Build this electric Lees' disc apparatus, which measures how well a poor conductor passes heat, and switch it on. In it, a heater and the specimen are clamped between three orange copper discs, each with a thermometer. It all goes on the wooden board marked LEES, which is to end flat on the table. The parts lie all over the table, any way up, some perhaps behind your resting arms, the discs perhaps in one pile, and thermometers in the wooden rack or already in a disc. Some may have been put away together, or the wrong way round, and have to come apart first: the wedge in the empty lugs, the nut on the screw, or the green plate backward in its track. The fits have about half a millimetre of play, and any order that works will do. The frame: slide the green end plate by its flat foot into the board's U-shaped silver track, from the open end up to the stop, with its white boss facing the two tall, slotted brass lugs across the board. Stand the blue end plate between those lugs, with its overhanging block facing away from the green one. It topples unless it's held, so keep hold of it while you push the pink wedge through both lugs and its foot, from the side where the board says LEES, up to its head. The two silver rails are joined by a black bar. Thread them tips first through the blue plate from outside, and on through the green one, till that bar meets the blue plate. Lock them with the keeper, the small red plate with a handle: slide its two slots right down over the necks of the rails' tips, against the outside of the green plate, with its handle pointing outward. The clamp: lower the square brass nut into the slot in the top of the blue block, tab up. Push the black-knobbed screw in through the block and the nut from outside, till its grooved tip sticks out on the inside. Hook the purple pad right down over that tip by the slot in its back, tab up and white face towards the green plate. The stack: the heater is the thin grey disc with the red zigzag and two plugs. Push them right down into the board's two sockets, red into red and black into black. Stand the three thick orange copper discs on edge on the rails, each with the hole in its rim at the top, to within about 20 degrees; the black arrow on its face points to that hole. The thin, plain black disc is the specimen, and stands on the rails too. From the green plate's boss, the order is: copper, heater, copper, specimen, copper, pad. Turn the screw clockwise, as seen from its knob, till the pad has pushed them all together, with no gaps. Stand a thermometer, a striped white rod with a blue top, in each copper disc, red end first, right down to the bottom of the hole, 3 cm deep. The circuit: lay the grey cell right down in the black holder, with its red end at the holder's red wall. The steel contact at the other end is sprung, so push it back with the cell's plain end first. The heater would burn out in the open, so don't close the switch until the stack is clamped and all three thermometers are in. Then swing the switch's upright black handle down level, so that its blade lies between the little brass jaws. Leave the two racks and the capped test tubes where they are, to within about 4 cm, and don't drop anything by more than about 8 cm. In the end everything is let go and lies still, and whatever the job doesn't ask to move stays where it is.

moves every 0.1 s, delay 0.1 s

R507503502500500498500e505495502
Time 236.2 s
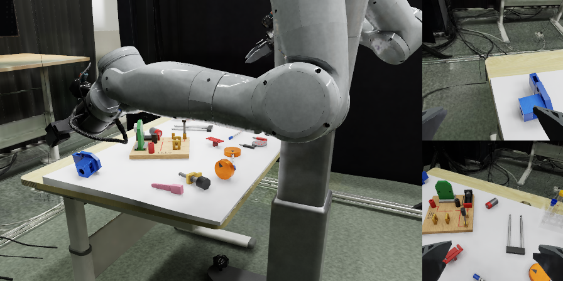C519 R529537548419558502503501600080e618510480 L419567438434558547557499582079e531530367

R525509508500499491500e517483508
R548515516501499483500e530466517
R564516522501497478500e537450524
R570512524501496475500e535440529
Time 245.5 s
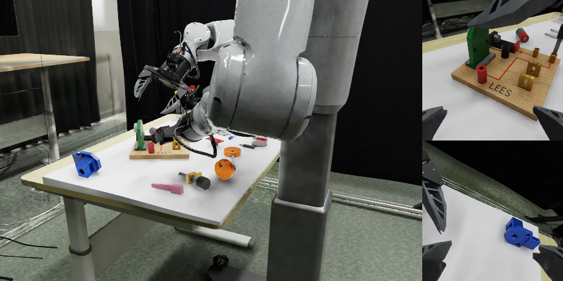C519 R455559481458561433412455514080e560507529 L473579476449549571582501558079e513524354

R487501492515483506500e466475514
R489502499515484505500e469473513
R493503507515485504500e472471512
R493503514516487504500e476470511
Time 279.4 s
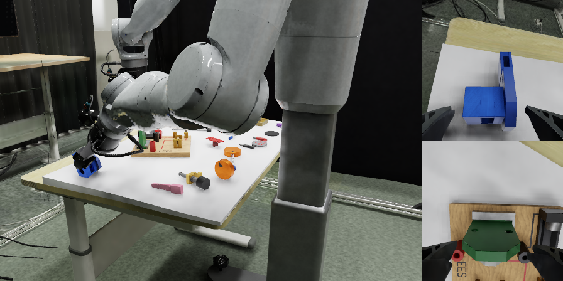C519 R446577510503600499496501600069e500459501 L420590461445569546543476587065e501526368

L496504503
L496503503
L497503503
L498501502
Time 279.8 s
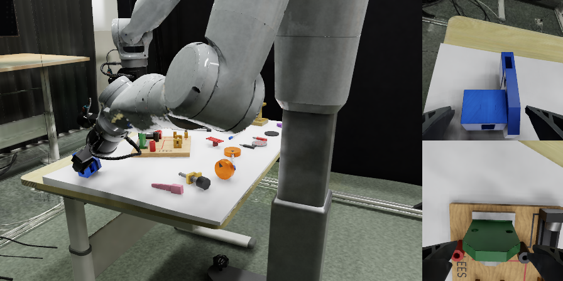C519 R446577510503600499496501600069e500459501 L419592462445569546543476587065e500526369

hold
L499500501500500500460
L499500501500500500460
L500500500500500500460
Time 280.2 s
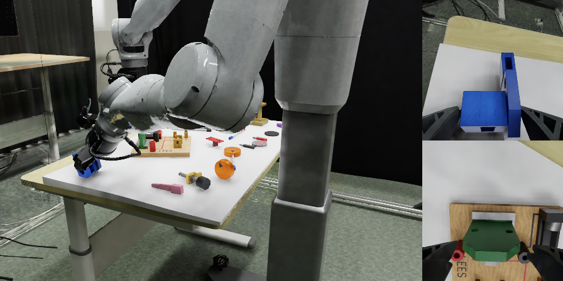C519 R446577510503600499496501600069e500459501 L419592463445569546543476587048e499526370

L500500500500500500460
L500500500500500500460
L500499500500500500460
L500496500
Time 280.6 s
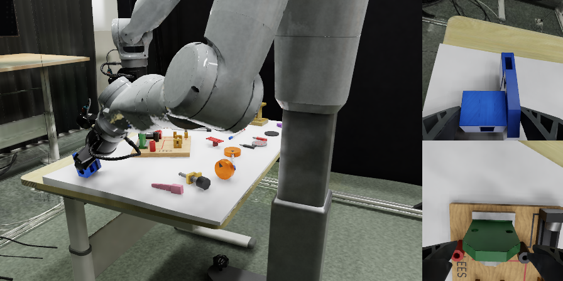C519 R446577510503600499496501600069e500459501 L419592463445569546543476587048e499526370

L500492501
L499487500
L498484499
L498479499
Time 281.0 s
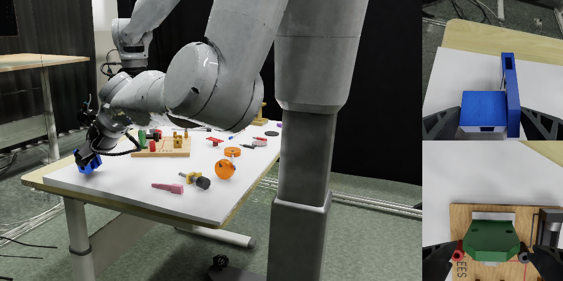C519 R446577510503600499496501600069e500459501 L419588463445570546543476587048e500526369

L498475500
L498482500
L498492500
hold
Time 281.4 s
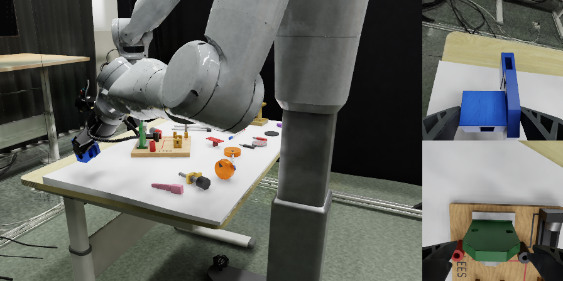C519 R446577510503600499496501600069e500459501 L419582463445569547543476587048e499525368

hold
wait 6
L499499500e499500500
L497497501503497499490e499500500
L494492503507493498490e498499501
